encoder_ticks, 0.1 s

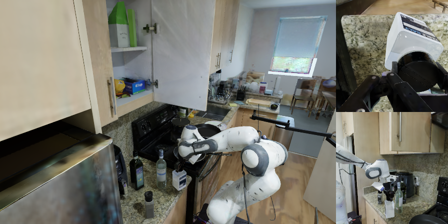R joints -10 -35 -22 -156 -10 134 -22, 352 -197 193, 19 -1 -98, 4 100 0, 54. Camera -90 722 1021, 46 -80 -37, -87 -50 0
1935,1655,1795,274,1938,3576,1793,54

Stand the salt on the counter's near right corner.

1985,1841,1693,424,1993,3605,1674,14
